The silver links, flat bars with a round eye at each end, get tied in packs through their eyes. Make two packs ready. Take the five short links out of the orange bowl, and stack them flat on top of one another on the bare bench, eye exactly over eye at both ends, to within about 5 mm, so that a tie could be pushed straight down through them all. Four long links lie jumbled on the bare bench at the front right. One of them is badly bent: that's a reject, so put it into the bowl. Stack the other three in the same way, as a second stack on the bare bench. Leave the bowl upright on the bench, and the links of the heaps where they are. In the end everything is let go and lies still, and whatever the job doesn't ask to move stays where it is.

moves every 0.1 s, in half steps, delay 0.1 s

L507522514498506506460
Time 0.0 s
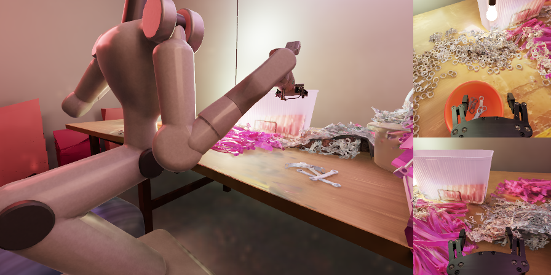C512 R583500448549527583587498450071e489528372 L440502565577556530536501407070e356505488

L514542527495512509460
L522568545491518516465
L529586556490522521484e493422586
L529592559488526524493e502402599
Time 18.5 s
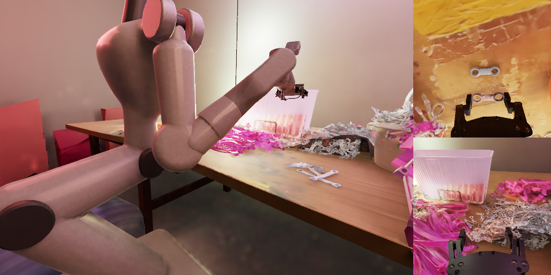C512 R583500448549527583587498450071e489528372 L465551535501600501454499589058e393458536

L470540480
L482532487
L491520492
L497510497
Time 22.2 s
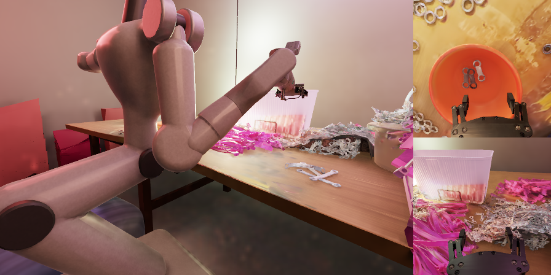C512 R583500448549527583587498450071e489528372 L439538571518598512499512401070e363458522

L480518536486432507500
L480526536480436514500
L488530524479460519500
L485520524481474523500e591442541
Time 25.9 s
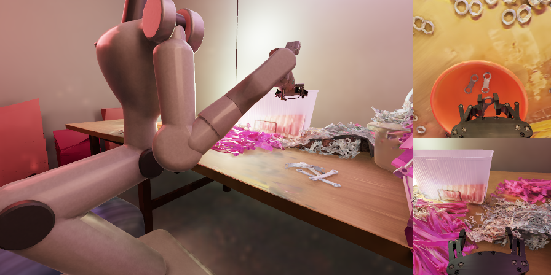C512 R583500448549527583587498450071e489528372 L450539570506599509522507403020e382446532

L511492383496568517500
L512498381496570520500
L512498384499570520500e529482506
L510520393499566520500e536502513
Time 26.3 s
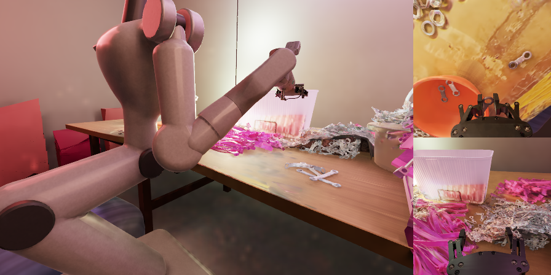C512 R583500448549527583587498450071e489528372 L452538549498600506477505403020e384441531

L511546394496560517500
L505558433497538510500
L501556472499516504500
L497532492
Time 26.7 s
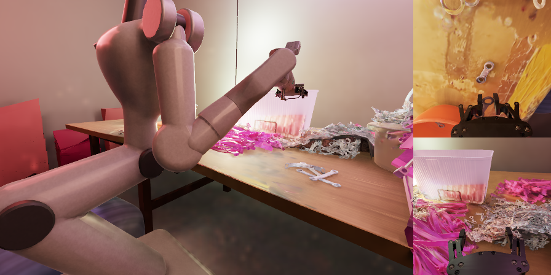C512 R583500448549527583587498450071e489528372 L454548532490599507444501417020e392442534

L498510496e499516504
Le496510502
hold
hold
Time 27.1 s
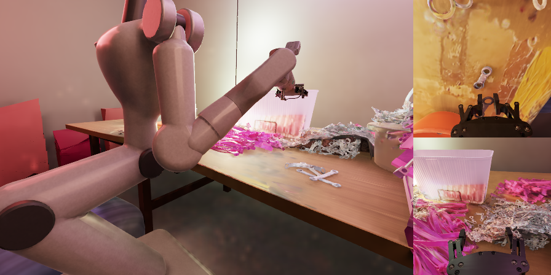C512 R583500448549527583587498450071e489528372 L454549531490599507443500418020e393445535

hold
L520508486498500499500
L543518471498500496500
L539532470
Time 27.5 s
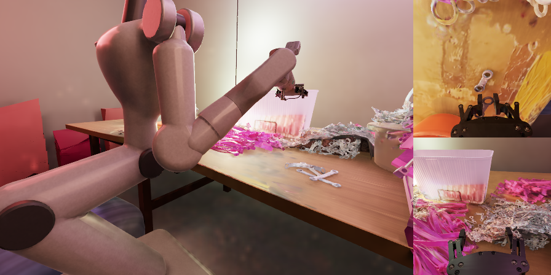C512 R583500448549527583587498450071e489528372 L458551529492599506444501417020e396446535

L524542478498504499500
L510532488
L502518494
L501510498
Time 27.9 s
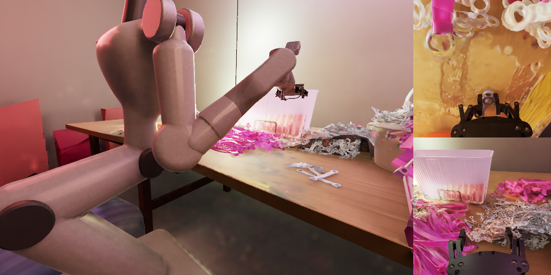C512 R583500448549527583587498450071e489528372 L461557527492600506443500418020e401450537

L501506498
L503502497
hold
hold
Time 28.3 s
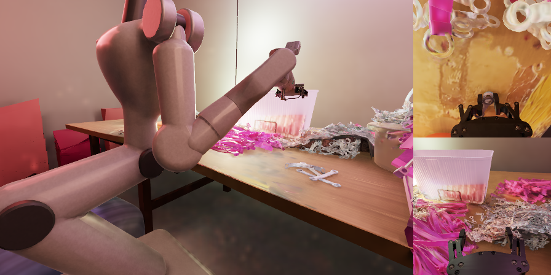C512 R583500448549527583587498450071e489528372 L461557526492600506443500418020e401451537

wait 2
L501500498500500500514
L500500500500500500508
L498498499
hold
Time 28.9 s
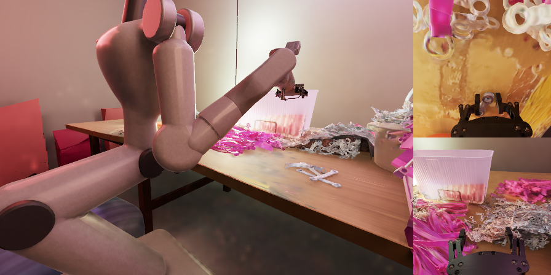C512 R583500448549527583587498450071e489528372 L461557526492600506443500418028e401451537

L500480500
L499462502e495468496
L495424515500494500500e475450489
L494394526500490497500
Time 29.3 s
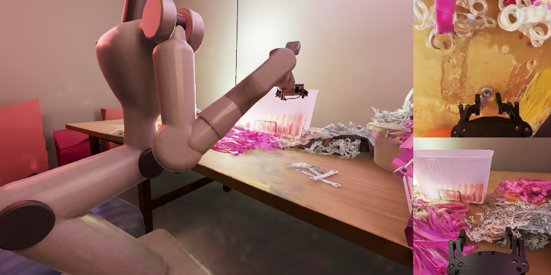C512 R583500448549527583587498450071e489528372 L461552526491600505443499417028e399447536

L486418569502472494500
L470454600501456493500
L460482615501448493500
L460494618501448493500
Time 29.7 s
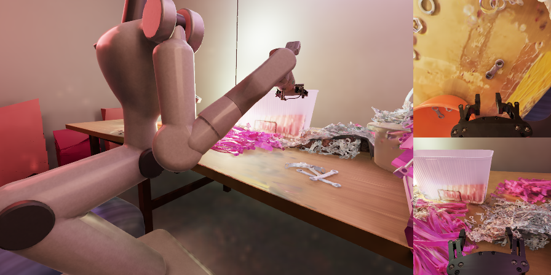C512 R583500448549527583587498450071e489528372 L456538540494600503464500407028e389442533

L457500616500448494500
L455502614498448496500e477532499
L457526606498450496500e492538503
L462548597498454493500
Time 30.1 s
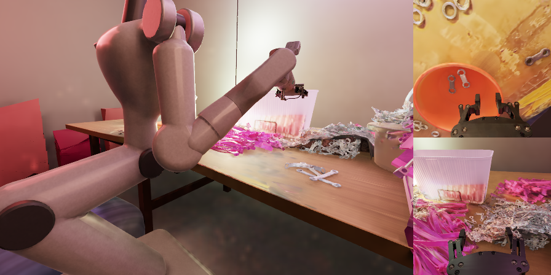C512 R583500448549527583587498450071e489528372 L447539567499600501505501400028e383447532

L475556557498472499500
L488556524500490500500
L500534503
L497512500
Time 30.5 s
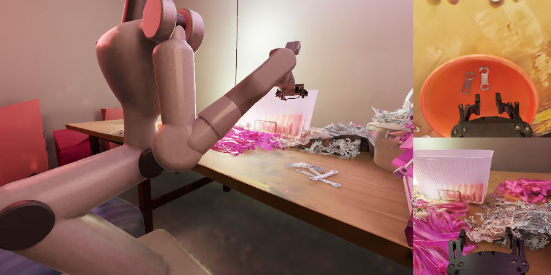C512 R583500448549527583587498450071e489528372 L444548575500600500517500401028e385452534

hold
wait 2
L512518505500500500491
L523536509500502500491
L518544507499502502495
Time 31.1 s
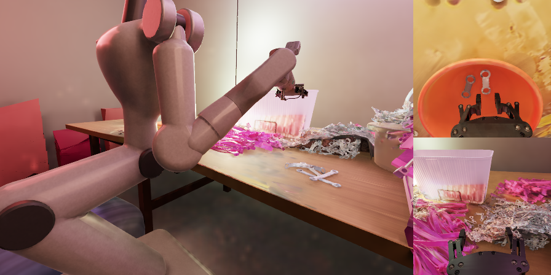C512 R583500448549527583587498450071e489528372 L446552576500600500517500401020e387454534

L507542504
L502530501
L500518497
L500508500
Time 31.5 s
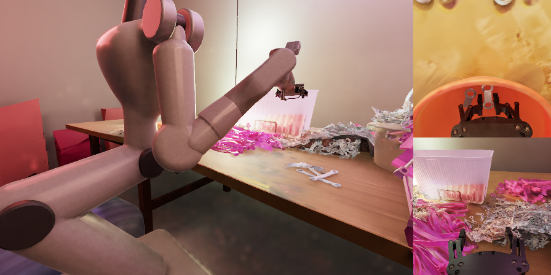C512 R583500448549527583587498450071e489528372 L447558576500600500517500401020e391456536

L500506500
hold
Le504490501
Le504490501
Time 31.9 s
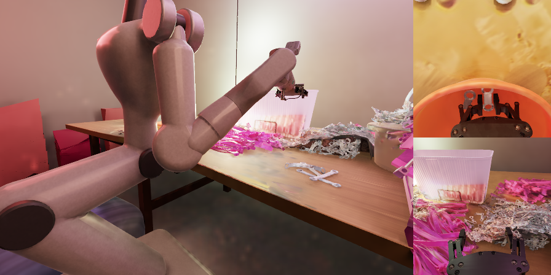C512 R583500448549527583587498450071e489528372 L448559576500600499517499401020e392456536

hold
hold
hold
hold
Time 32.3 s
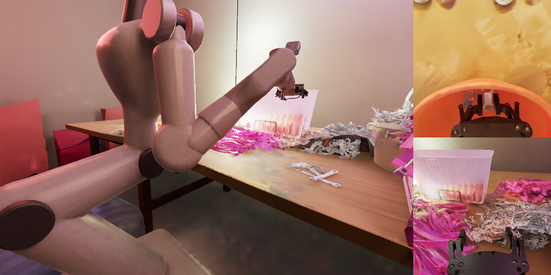C512 R583500448549527583587498450071e489528372 L448559576500600500517500401020e392456536

L500502500500500500495
L500506500500502500495
L500506500500502500491
L497504500500500500492
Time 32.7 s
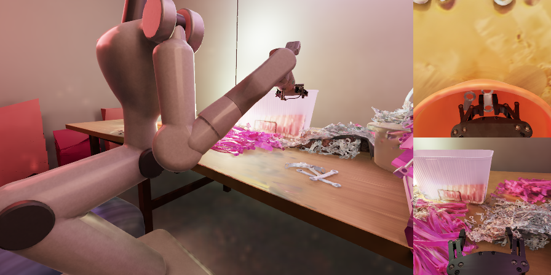C512 R583500448549527583587498450071e489528372 L448559576500600500516500401013e392455536

L497482500500500500493
L497460500500500500495
L502416494500508500495
L503386484500518500505
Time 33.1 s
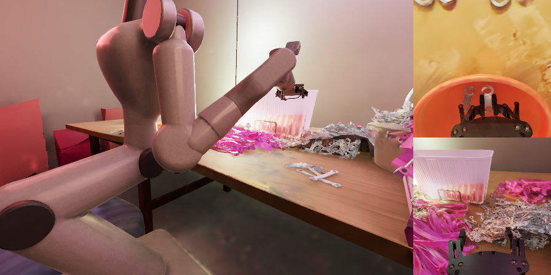C512 R583500448549527583587498450071e489528372 L447554575499600499514499401012e390453535

L512408458503544497500
L515444434503566497500
L515476418500574500500
L515490421500574500500e472510492
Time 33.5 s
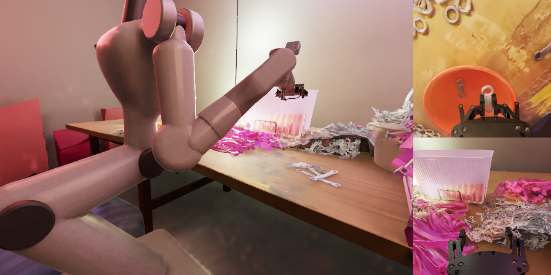C512 R583500448549527583587498450071e489528372 L449538565500600500477500403012e384445532

L512498418500576500500e473522495
L515502415498574499500
L515520415497574500500
L513538419497574500500
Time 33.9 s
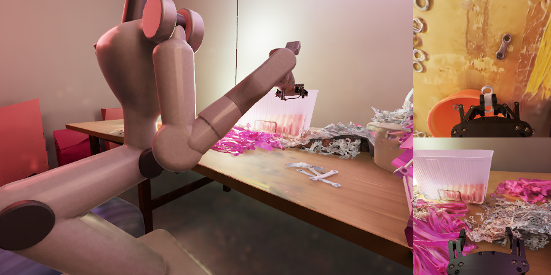C512 R583500448549527583587498450071e489528372 L452538549500600501428500430012e381446531

L506552447499546502500e509522508
L499556473499520502500e509530508
L499534486498506499500
L498512496
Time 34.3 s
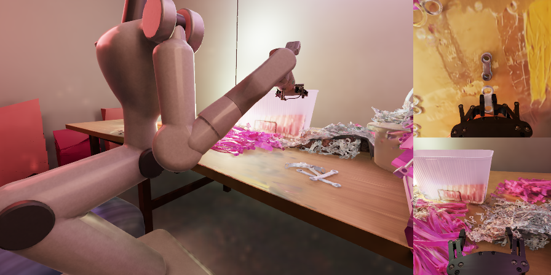C512 R583500448549527583587498450071e489528372 L454548540500600500411500454012e382449532

L502500501
hold
hold
L509504487
L516510472
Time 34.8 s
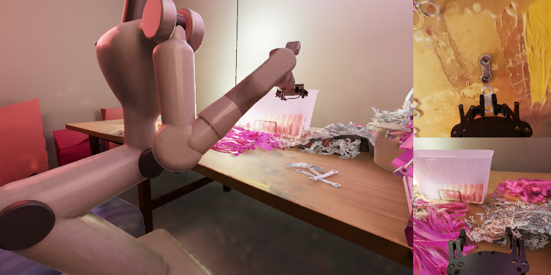C512 R583500448549527583587498450071e489528372 L454549539500600501412501453012e383450533

L519518459
L519522456
L512526468
L506530481
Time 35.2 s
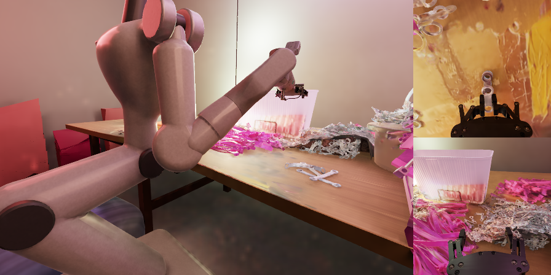C512 R583500448549527583587498450071e489528372 L458553532501600501411501454012e387450534

L501524493
L500516497
L498510499
L497508497e499514502
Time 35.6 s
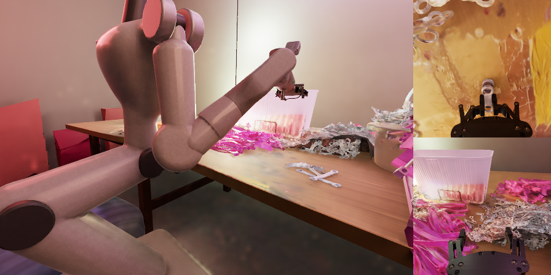C512 R583500448549527583587498450071e489528372 L459556531501600501411501454013e389452535

L498506499e499512502
hold
hold
hold
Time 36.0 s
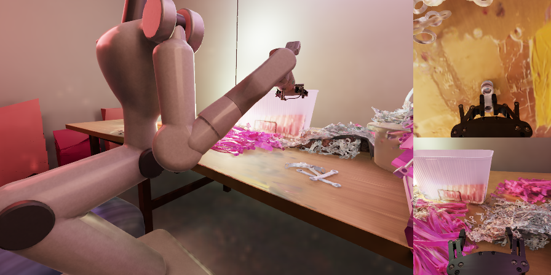C512 R583500448549527583587498450071e489528372 L458557531500600500411500454013e389453535

hold
L500498500500500500520
L500498500500500500520
L500498500500500500514
L500496500
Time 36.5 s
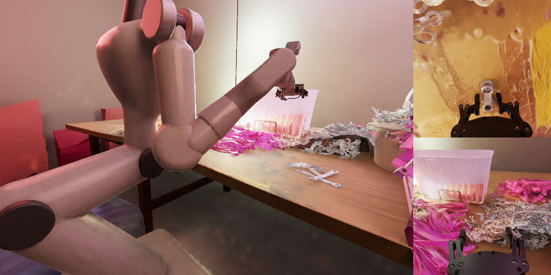C512 R583500448549527583587498450071e489528372 L458557531500600500411500454031e389453535

L500478500
L501460498
L497422516500492500500
L491394532500484500500
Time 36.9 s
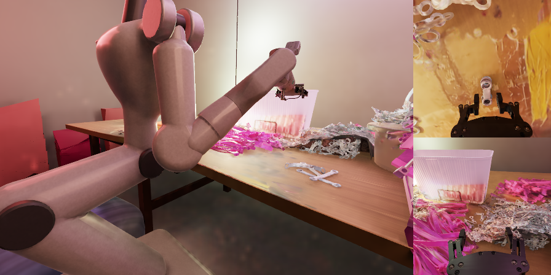C512 R583500448549527583587498450071e489528372 L457548532498600499412498452032e386451534

L484422578503466497500
L470462609503450497500
L459488622500442500500
L459496622500440500500
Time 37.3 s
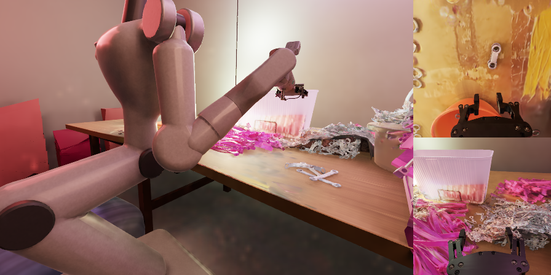C512 R583500448549527583587498450071e489528372 L452538551500600500432500427032e380449531

L457500624500440500500
L456500623500442500500
L460522615502446501500
L463544608502450501500
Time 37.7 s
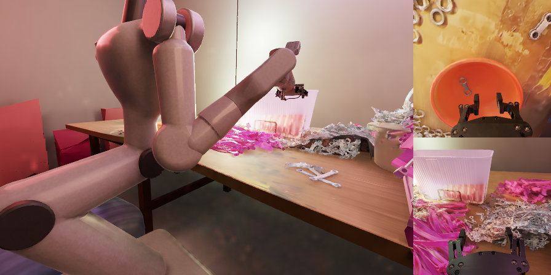C512 R583500448549527583587498450071e489528372 L443539576501600500469500405032e382451532

L472558563500470503500
L486558525500488503500
L497536503
L499512502
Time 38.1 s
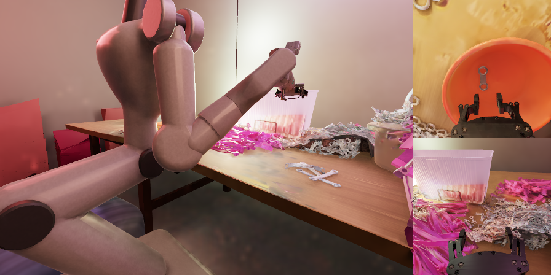C512 R583500448549527583587498450071e489528372 L440548584499600500483500402032e386454534

hold
hold
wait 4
L511518496
L522534495
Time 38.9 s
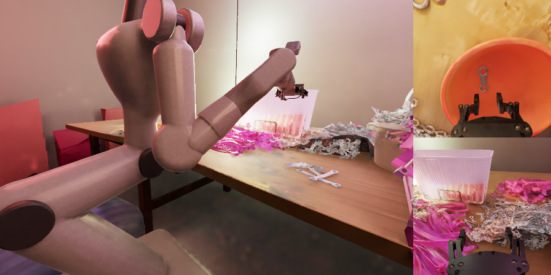C512 R583500448549527583587498450071e489528372 L441550584500600500483500402032e388455535

L517540496
L507540498
L500528500
L498518499
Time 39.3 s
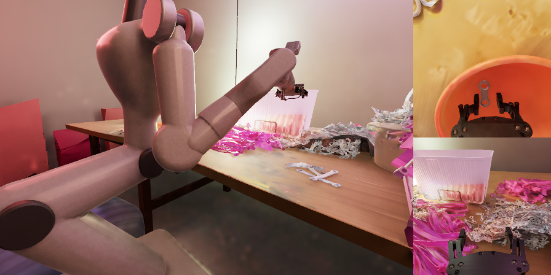C512 R583500448549527583587498450071e489528372 L443557584500600500483500402032e391457536

L500510500
L500506500
hold
hold
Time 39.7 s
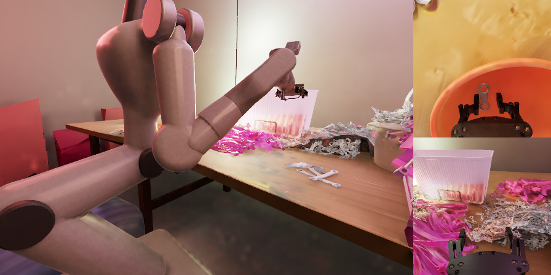C512 R583500448549527583587498450071e489528372 L443559584499600500483500402032e392458536

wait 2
L500502500500502500495
L500506500500502500495
L499506502500500500490
L497506500500500500490
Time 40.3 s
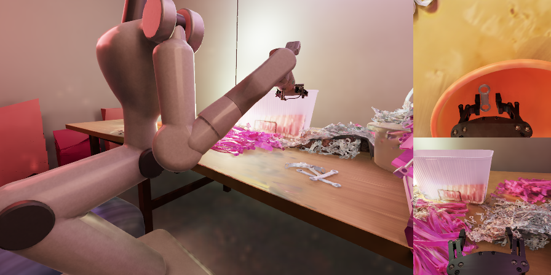C512 R583500448549527583587498450071e489528372 L444559584500600500482500402027e392458536

L497506500500500500490
L496506499500500500490
L496506499502502501491
L496504499502502501493
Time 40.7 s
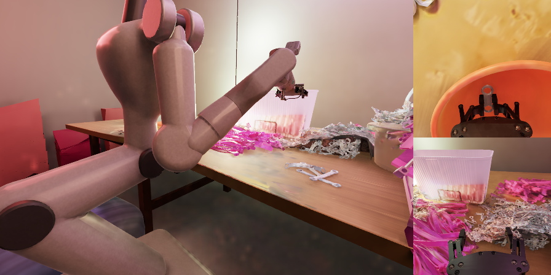C512 R583500448549527583587498450071e489528372 L444559584500600500482500402014e392458536

L496484499499500502494
L496466499499500502495
L501426498501502498495
L504398493501504498505
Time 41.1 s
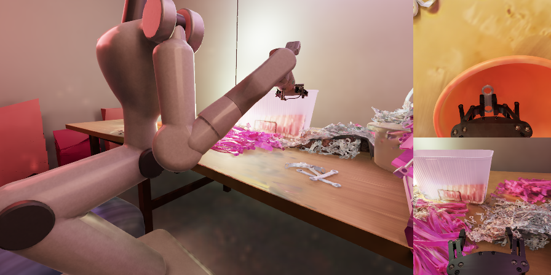C512 R583500448549527583587498450071e489528372 L443554583499600499481499402013e390456535

L514406462501524498500
L520430430501544498500
L524464404501556498500
L529486396501562498500
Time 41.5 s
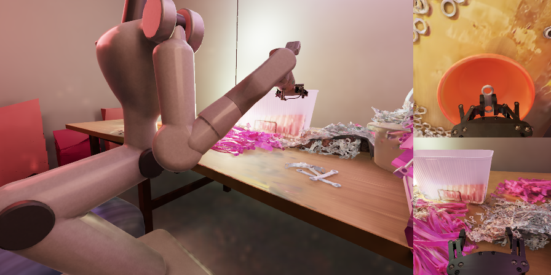C512 R583500448549527583587498450071e489528372 L446539573499600500460500409013e383450533

L527498389498564499500
L525498390498562499500
L523516396500560500500
L523534402500556500500
